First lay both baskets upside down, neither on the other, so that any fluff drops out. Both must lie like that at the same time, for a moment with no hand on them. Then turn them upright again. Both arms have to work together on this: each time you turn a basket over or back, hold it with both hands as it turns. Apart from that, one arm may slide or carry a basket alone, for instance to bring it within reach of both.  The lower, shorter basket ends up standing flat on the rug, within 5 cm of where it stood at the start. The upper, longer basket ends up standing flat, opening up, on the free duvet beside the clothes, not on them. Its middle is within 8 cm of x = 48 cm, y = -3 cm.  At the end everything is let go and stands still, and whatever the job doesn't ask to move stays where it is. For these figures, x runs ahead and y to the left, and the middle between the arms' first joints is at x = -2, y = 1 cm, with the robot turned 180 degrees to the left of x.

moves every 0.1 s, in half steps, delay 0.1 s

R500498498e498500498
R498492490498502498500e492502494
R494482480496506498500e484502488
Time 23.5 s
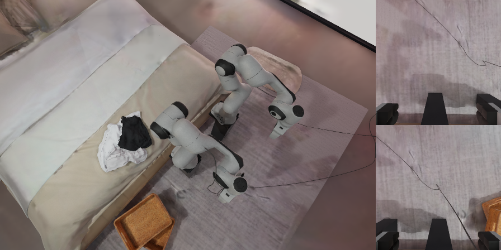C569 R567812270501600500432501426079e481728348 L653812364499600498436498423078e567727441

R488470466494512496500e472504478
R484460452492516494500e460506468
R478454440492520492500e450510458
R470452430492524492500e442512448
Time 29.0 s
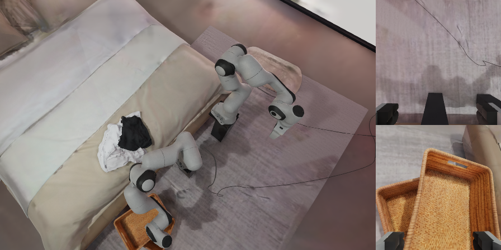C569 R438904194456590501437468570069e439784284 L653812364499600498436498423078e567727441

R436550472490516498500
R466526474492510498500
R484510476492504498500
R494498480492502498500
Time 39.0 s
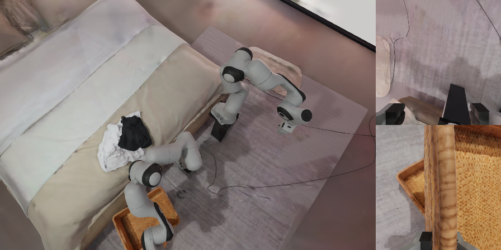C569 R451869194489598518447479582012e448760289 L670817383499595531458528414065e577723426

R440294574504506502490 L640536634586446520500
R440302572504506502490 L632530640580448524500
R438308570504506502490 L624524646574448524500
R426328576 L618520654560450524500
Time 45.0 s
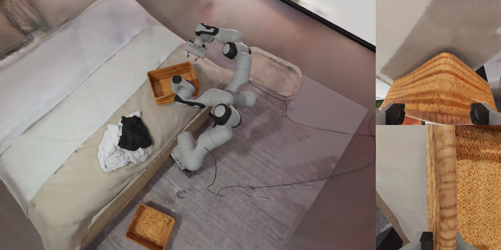C569 R486852456499598518470483594011e563759367 L513853546455549425587504450065e591771494

R480532516502494512490
R478524516502496512490
R476518518504496512491
R476510520504496512491
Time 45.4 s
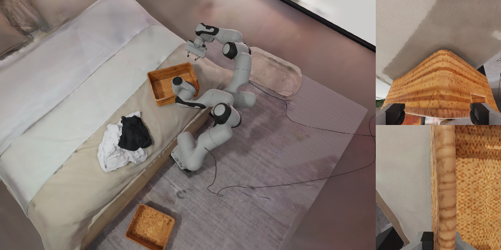C569 R487856455499599517469484594010e563760368 L513853546455549425587504450065e591771494

R476506522504498512491
R476502522504498512491
R476502522504498512491
R476502522504498512491
R476502522504498512491
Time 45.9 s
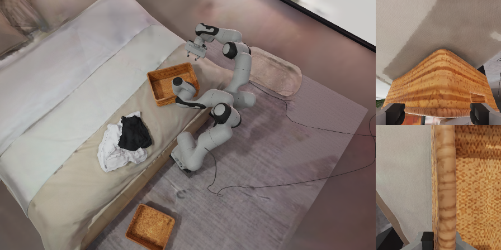C569 R487857455499599517469484594010e563761368 L513853546455549425587504451065e590771494

R478502520504498512491
R484500514502498510491
R492498510502498506491
R498498504
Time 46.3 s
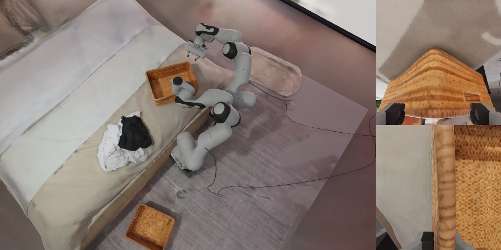C569 R484858457495598518469481593010e563762370 L513853546455549425587504451065e590771494

hold
hold
hold
hold
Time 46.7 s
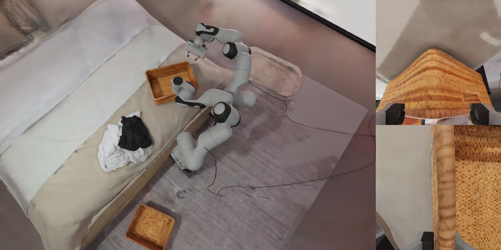C569 R484858458494598519469480593010e563763370 L513853546455549425587504451065e590771494

hold
hold
hold
hold
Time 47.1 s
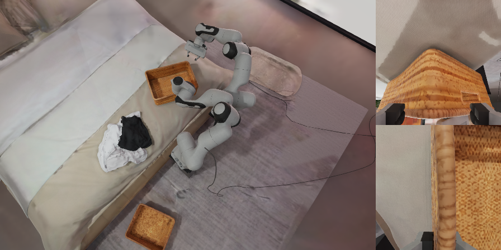C569 R484858458494598519469480593010e563763370 L513853546455549425587504451065e590771494

hold
R502498498500502500540
R502496498500502500540
R506476492498502498540
R510460484496502496522
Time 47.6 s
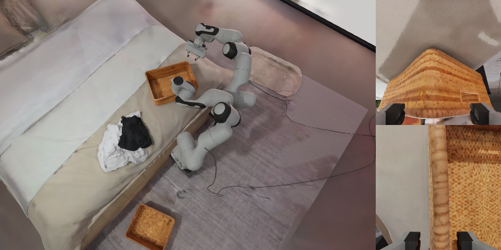C569 R483856459492598520469479593045e563762369 L513853546455549425587504451065e590771494

R500436470498496490506
R490420456498492484500
R462422436502482466510
R438430422508472452510
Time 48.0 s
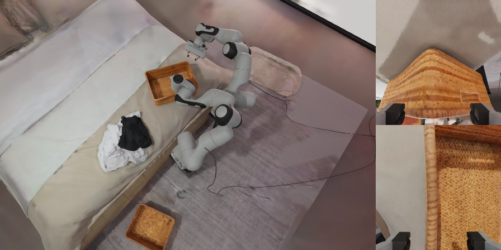C569 R481846458491597523466475591059e563759366 L513853546455549425587504451065e590771494

R408446408514462434506
R390458404520454422500
R378486416528452414500
R376508430532452412500
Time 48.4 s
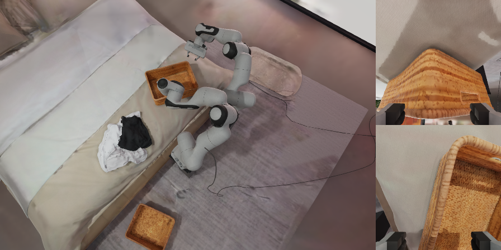C569 R466836446508595531442479578065e552748366 L513853546455549425587504451065e590771494

R382536452536458414500
R392552472538464420500
R432538494534478442500
R436532506534482448500
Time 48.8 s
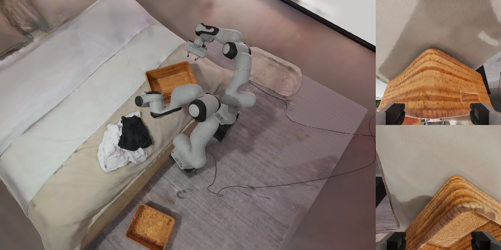C569 R445842435530582548418497557065e526739373 L513853546455549425587504451065e590771494

R434532512532482452500
R440534510528486458500
R444532504522490466500
R464522504514496478500
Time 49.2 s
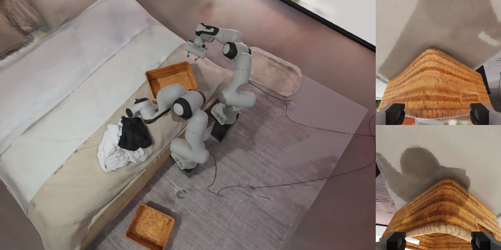C569 R435847435540566564412509546065e507740378 L513853546455549425587504451065e590771494

R484514510510502488500
R500508514506506494500
R506504514506508496500
R506502510506506496500
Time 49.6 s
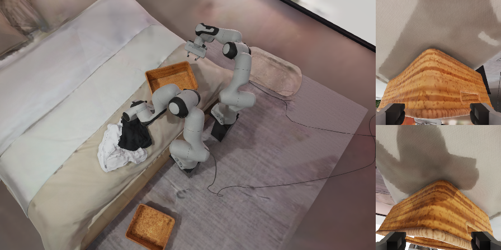C569 R431849435542562567411513544065e501742381 L513853546455549425587504451065e590771494

R504502506506506496500
R500502502504504498500
hold
hold
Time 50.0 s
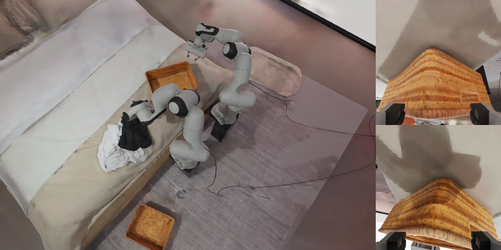C569 R432849436544560567412514546065e501743382 L513853546455549425587504451065e590771494

hold
hold
hold
hold
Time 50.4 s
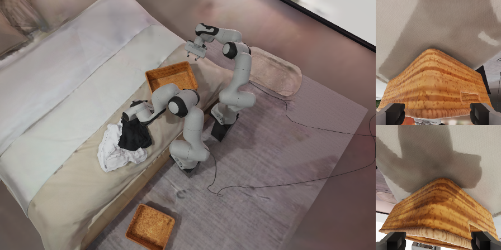C569 R431849436544559567412513546065e500744383 L513853546455548425587504451065e590771494

R504510504 L496508496
R504522508 L492518492
R508550516 L482540486502500498500
R508574522 L472562480
R504564516 L474554484
R504572518498500500500 L468564482
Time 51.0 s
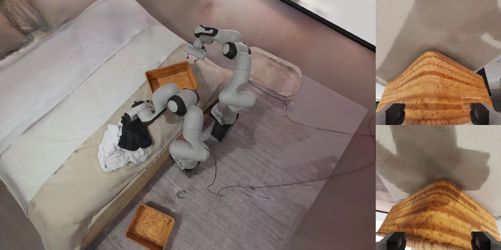C569 R433855438545558568412513546065e499747386 L512857543455549425587504451065e590772495

R502576522 L466570482502500498500
R500558520 L472558488
R504552522 L470554484
R506546526 L468550482
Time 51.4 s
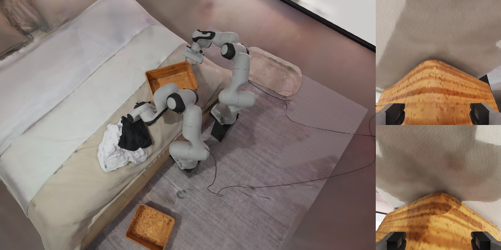C569 R434866441545558568412514546065e498754391 L508865540456550425587503451065e588774495

R510530530 L470536480
R514518532e500510508 L472526476
R514508530e502502502 L474516476
R512500528 L474508478
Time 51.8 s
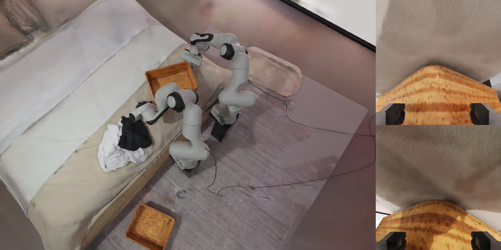C569 R437871445546558568413514547065e498758394 L504870536457550425587503452065e586776496

R508498526 L474502478
R510496526 L474498478
R512496526 L474494476
R514496528 L474492476
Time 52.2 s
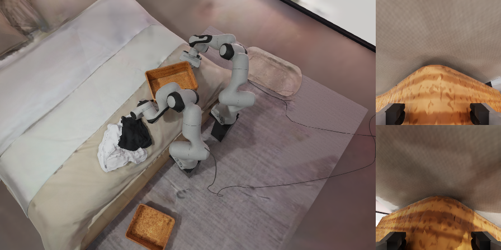C569 R439871448546557568413513548065e498758394 L502872533457550425588503452065e585776496

R512496526 L478490482
R516494530 L476490478
R520494534 L472490472
R524494540 L470490466
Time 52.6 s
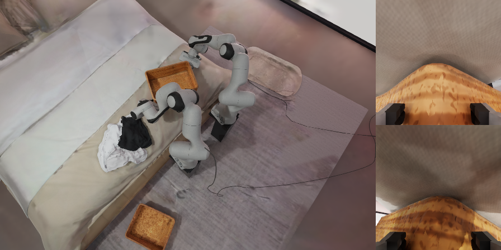C569 R439871449546557568413513548065e499758394 L501872533457552426587503452065e585774495

R528494542 L468492464
R530494546496498500495 L464492460496500502495
R534494548496498500495 L462492456496500502495
R534494548496498500495 L462492456494500502495
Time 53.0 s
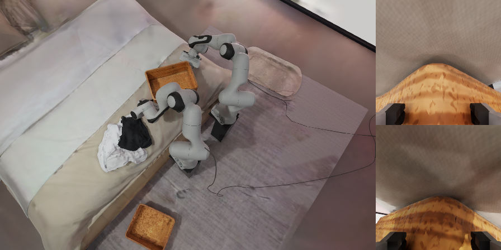C569 R438871449545557568413513547063e499758394 L501872532457553427587504451065e586773495

R536492546496498498495e522492496 L462492456494500502508
R538492546496500498495 L462492458492500504500
R540492546496500498495 L462492458492500504500
R540492546496500498508 L462492458492500504500
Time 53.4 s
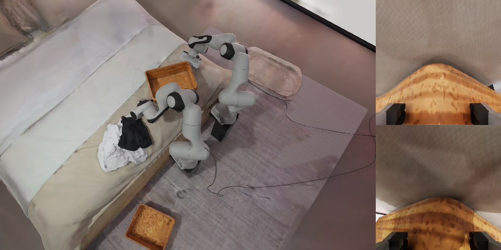C569 R438871449545558568413512547062e498758394 L501872532457554428587504451064e586773495

R540492546 L462492458492500504500
R540492546 L462492458492500504500
R540492546 L462492458492500504500
R540474546 L462474458492500504500
R540458548 L462456458492500504500
R536420548500500504500 L456420456496500508500
